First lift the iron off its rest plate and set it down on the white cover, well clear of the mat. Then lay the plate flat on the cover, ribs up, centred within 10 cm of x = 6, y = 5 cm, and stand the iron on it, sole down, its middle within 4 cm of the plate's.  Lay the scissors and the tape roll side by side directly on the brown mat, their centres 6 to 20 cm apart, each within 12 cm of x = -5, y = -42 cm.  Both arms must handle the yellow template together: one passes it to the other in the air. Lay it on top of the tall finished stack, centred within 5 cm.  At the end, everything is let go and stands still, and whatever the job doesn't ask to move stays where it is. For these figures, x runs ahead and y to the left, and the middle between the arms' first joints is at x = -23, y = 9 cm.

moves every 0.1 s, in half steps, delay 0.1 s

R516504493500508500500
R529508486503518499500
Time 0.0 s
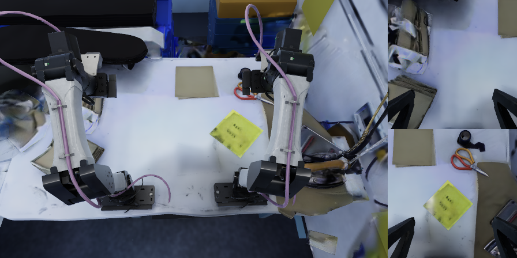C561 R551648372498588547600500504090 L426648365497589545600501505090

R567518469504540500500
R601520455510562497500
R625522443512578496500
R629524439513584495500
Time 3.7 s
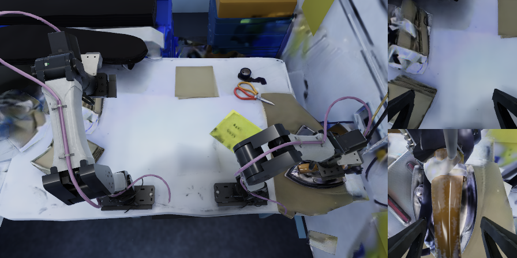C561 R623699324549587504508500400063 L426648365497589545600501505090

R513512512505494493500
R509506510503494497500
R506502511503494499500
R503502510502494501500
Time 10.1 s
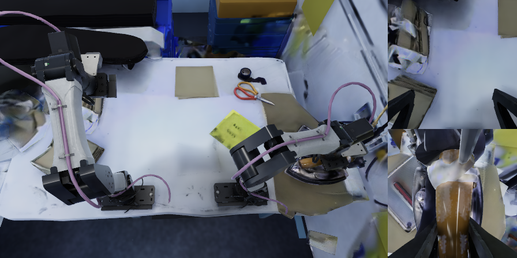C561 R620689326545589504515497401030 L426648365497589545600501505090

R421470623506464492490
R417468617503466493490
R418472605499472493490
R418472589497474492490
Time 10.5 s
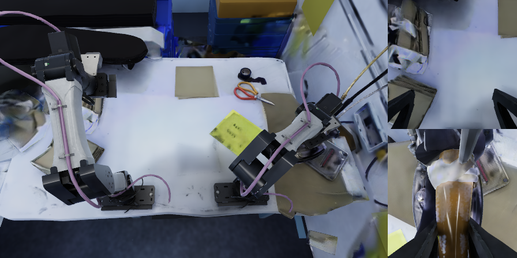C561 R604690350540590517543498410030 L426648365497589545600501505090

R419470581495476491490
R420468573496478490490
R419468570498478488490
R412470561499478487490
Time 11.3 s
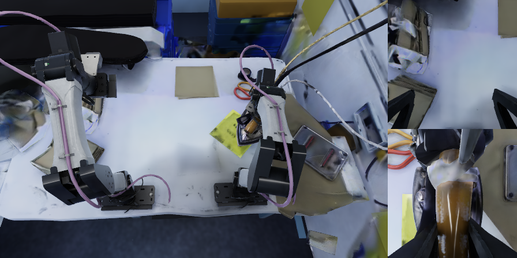C561 R563689374527591532578499438030 L426648365497589545600501505090

R390484520499478487490
R393484519500478485490
R396482522501480483490
R400478517503480482490
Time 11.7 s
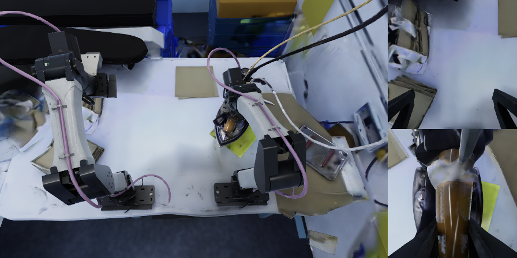C561 R539691377517592536590500457030 L426648365497589545600501505090

R402478512506480481490
R407478501508482482490
R409480495508482480490
R413482486508484480490
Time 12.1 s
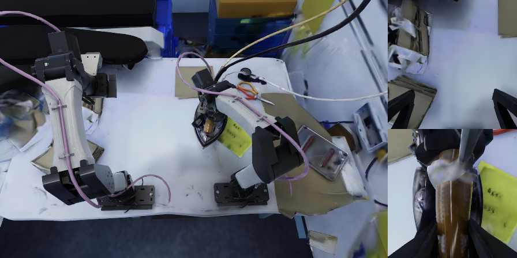C561 R516692377509592539597500476030 L426648365497589545600501505090

R414480482510486480490
R419480475510486480490
R422480470512486481490
R424480469513488479490
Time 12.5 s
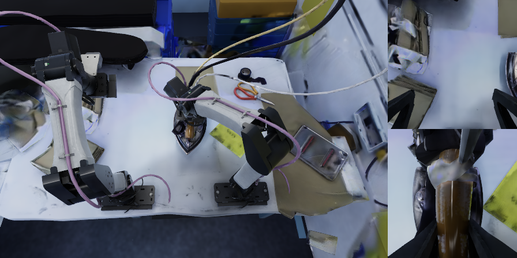C561 R494692371502592539600502492030 L426648365497589545600501505090

R425480467513488479490
R426482470514488477490
R425480471515486478490
R427480472515486478490
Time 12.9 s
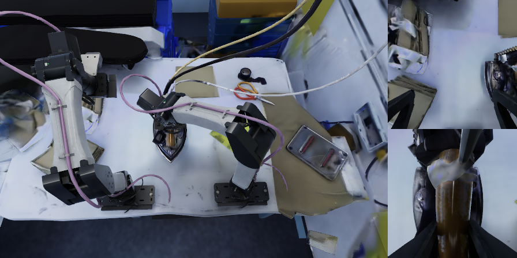C561 R474693362495592539600503507030 L426648365497589545600501505090

R429480473517484479490
R431480474517484479490
R431478474520484478490
R441482480520486478490
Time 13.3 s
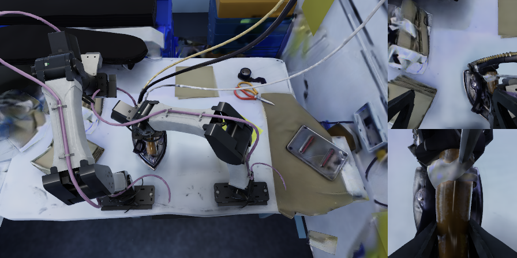C561 R456694355489592538598504519030 L426648365497589545600501505090

R450484486519486480490
R487496499519494480490
R518506514519500480490
R541516521520504478490
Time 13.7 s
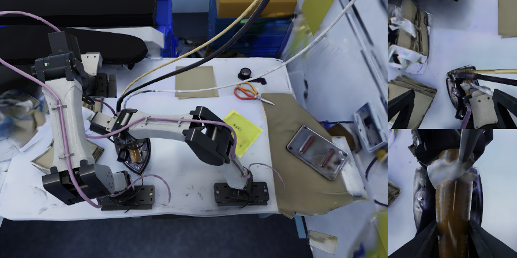C561 R439697348484591537595504531030 L426648365497589545600501505090

R547524524520506478490
R546530525519506480490
R546532525519506480490
R544522525519506480490
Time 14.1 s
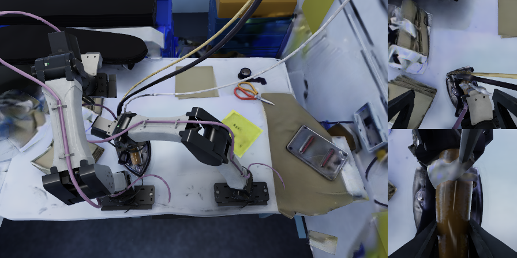C561 R439701347485591538595503532030 L426648365497589545600501505090

R543522522515506480490
R545520516513506479490
R548520515511506479490
R548520515511506479490
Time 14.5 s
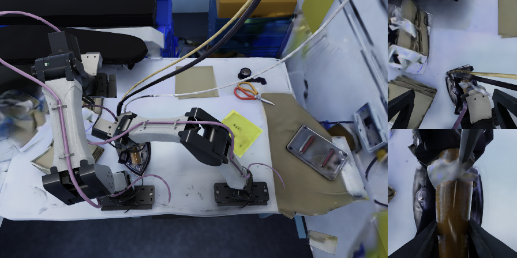C561 R439702348484590541595503531030 L426648365497589545600501505090

R548520515511506479490
R549518513509506478490
R549518513509506478490
R547518513509506478490
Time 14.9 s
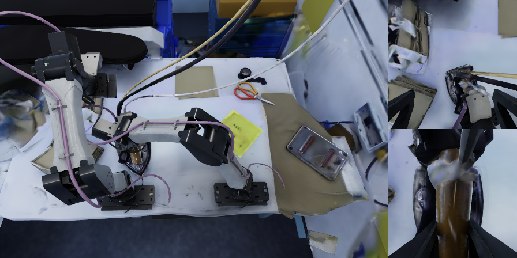C561 R439702349484590541595503531030 L426648365497589545600501505090

R546516510507504479490
R542516509506504481490
R537514504503504482490
R532512502500502485490
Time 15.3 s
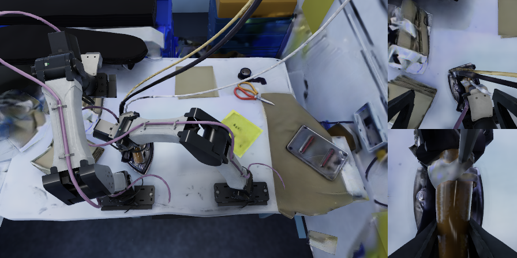C561 R441703350487588545595498530030 L426648365497589545600501505090

R524508499498502488490
R516506498499502491490
R510504496498500495490
R506504496
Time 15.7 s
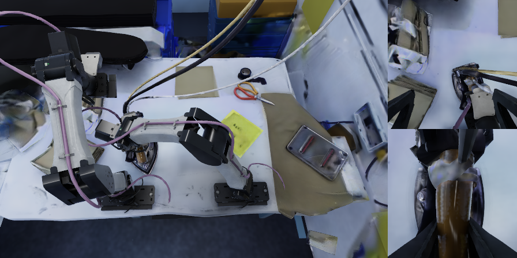C561 R444704351491588546595494529030 L426648365497589545600501505090

R504502495
R504502495
R504502495
R504502495
R504502495
R504502495
R504502495
R502502496
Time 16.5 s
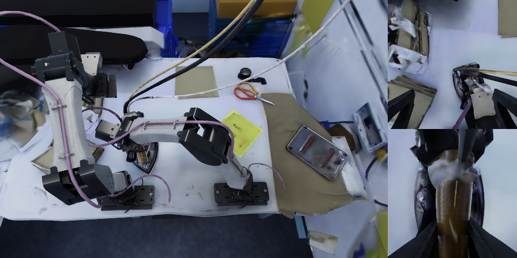C561 R444704351492588546595493529030 L426648365497589545600501505090

R502502496
R502502496
R502502496
R502502496
R502502496498500499540
R502502496498500499540
R502502494498500499540
R505518489493498495513
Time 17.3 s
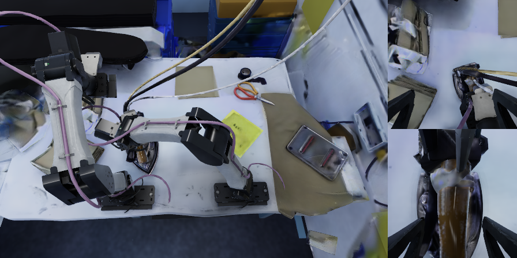C561 R444701352491587548596494529069 L426648365497589545600501505090

R507532488492498492509
R507532488492498492500
R505532487492498492500
R505532489492498492500
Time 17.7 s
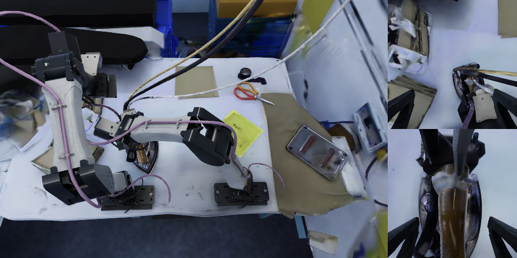C561 R444700352490587549596495529080 L426648365497589545600501505090

R505530489494498493500
R505510489495500496500
R505488489
R503450486
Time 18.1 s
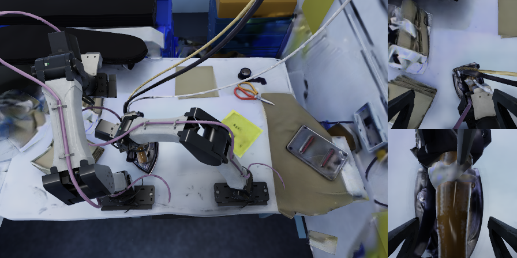C561 R445704351493589546595492529080 L426648365497589545600501505090

R501418483
R499386480
R504368474501500507500
R556392491500508506500
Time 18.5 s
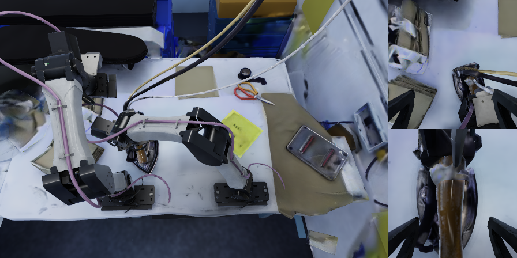C561 R445696349495589545595491528080 L426648365497589545600501505090

R603422512498516506500
R648456530496524505500
R663476546496530505500
R657484550494530508505
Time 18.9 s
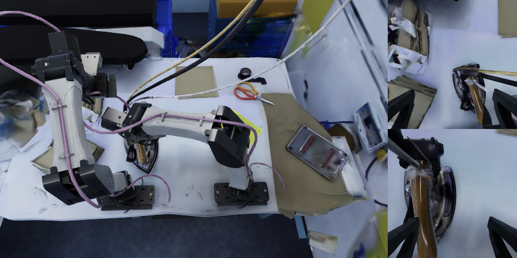C561 R461687351498590543597492521080 L426648365497589545600501505090

R642484548497526512505
R636484547498524514500
R636484547499522513500
R636486547499520513500
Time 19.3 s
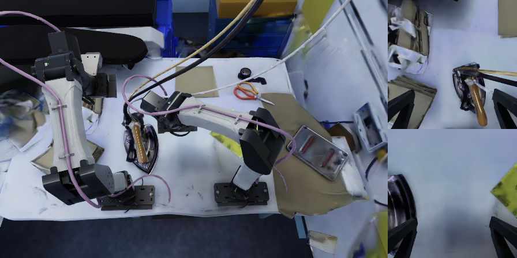C561 R488687359505592539600494501084 L426648365497589545600501505090

R635488545498518510500
R636494539498516510500
R634496531496514509500
R636500521497512507505
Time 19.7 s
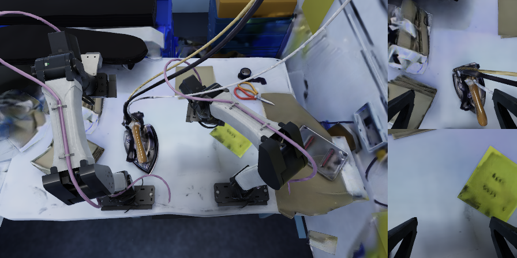C561 R511687366508594534599497485084 L426648365497589545600501505090

R634502516495510507505
R633506507495510507500
R633508503495510507500
R635512493495508507500
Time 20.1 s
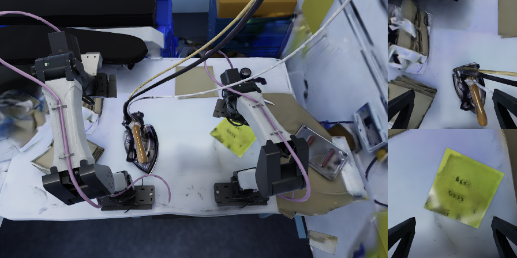C561 R537690369511596527595498468088 L426648365497589545600501505090

R636514489494508504500
R638516485494508504500
R638522485492506503500
R642522487492506503500
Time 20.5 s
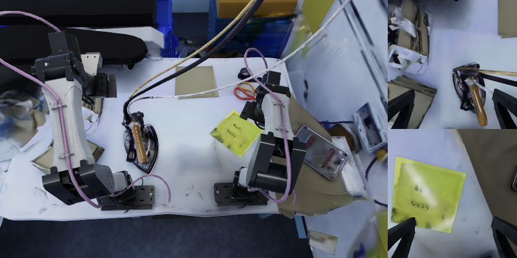C561 R562693365512598518588498453088 L426648365497589545600501505090

R645514495495508502500
R651508502496508498500
R655506501497510497500
R643506499497508497500
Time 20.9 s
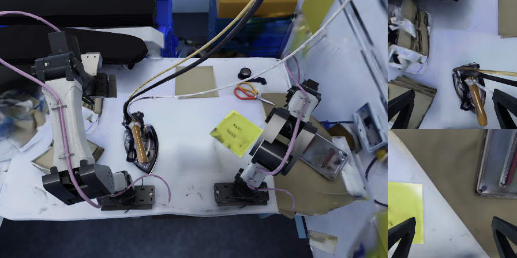C561 R589700360509600505580496440088 L426648365497589545600501505090

R630506495495508496500
R595500500498502495500
R566496501500500496500
R536490502
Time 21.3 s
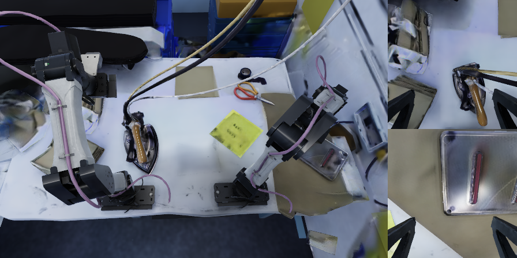C561 R608704358508600501575495434088 L426648365497589545600501505090

R520488504500496496500
R512486503502496496500
R509488504
R509488504
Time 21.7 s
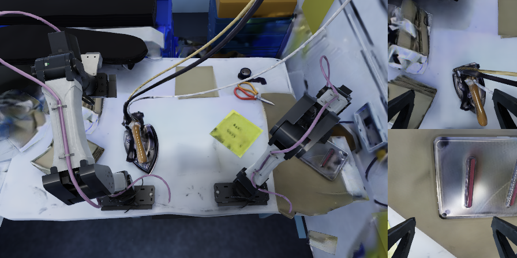C561 R610704358508600501575494434088 L426648365497589545600501505090

R509488504
R509490504
R506492502
R503496499
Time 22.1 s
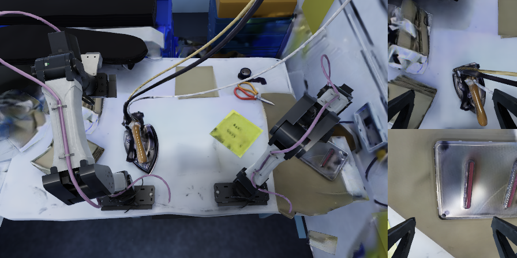C561 R611703359509600501576494435088 L426648365497589545600501505090

hold
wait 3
R504510502498502499500
R507520505497502501500
R515548511493504506500
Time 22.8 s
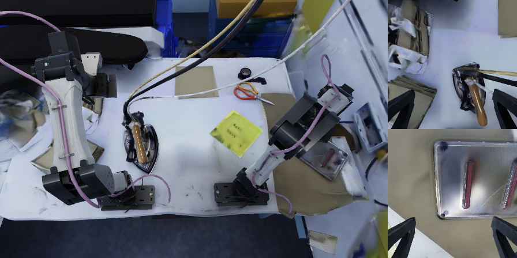C561 R611703359509600501576494436088 L426648365497589545600501505090

R522568515491506507500
R524566516491506505500
R520558515494506504500
R518544514497506501500
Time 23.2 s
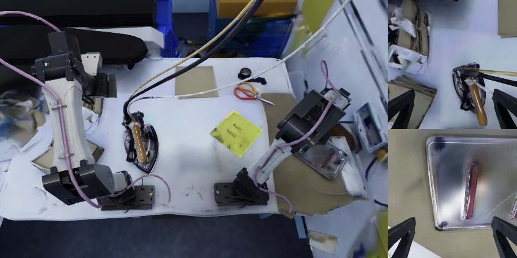C561 R613711360504600495576494435088 L426648365497589545600501505090

R517540516498506499500
R513538512498506499500
R510530508
R506526507
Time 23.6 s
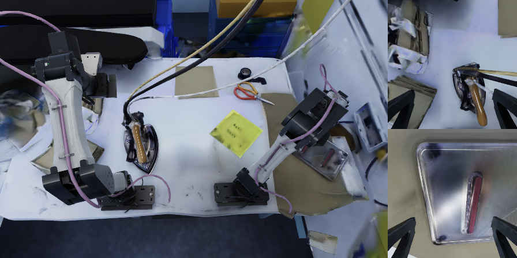C561 R615718361503600493575493434088 L426648365497589545600501505090

R506524507
R502526505
R499530502
R496528500
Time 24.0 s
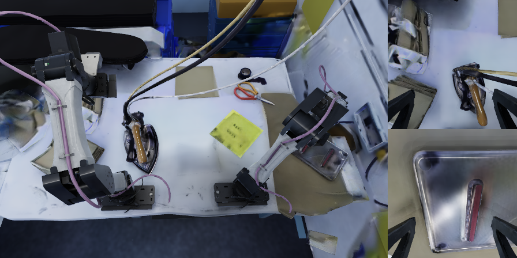C561 R617720362504600494575493434088 L426648365497589545600501505090

R493528497
R491530496
R489528495496504505500
R489526495496504505500
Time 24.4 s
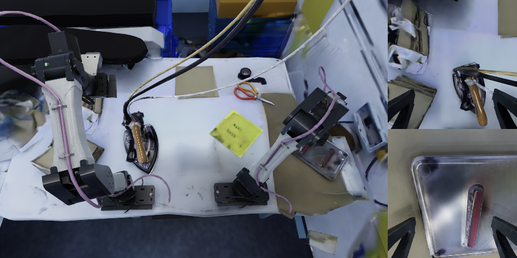C561 R617721362505600494575493434088 L426648365497589545600501505090

R489520495
R491516496
R491514496
R491514496
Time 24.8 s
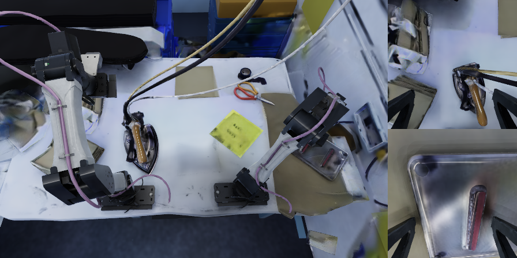C561 R617722362504600494574493434088 L426648365497589545600501505090

R491514496
R493512495
R493512495
R493512495
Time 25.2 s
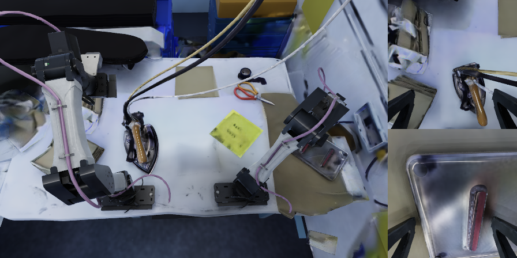C561 R617723362504600493574493433088 L426648365497589545600501505090

R493512495
R493512495
R493512495
R493512495
R493512495
R493512495
R493512495
R493508495
R493504495
R493504495499500502460
R495504496499500502460
R496504494499500502460
R495504496499500502460
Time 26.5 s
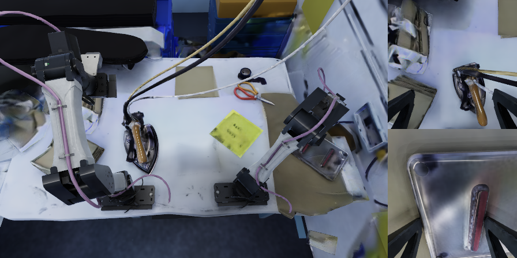C561 R617723362503600494574493433072 L426648365497589545600501505090

R495504496499500502460
R495492496
R495482496
R494456498
R496432498
R496422498
R502416501
